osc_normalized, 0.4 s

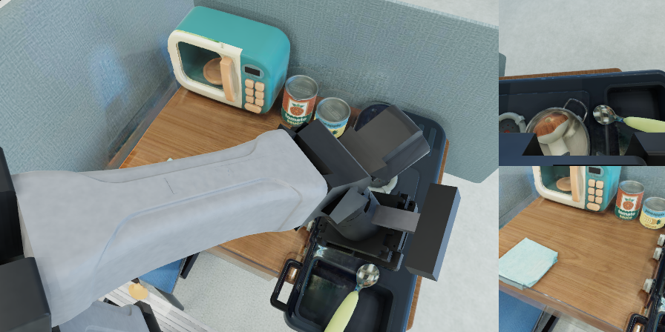R 261 -209 115, 17 -51 -84, -98 2 -20, 31. Camera 37 -150 607, 47 21 -86, 41 -91 0

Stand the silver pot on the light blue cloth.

[0.012, -0.032, -0.096, 0.013, -0.005, 0.007, 0.16]
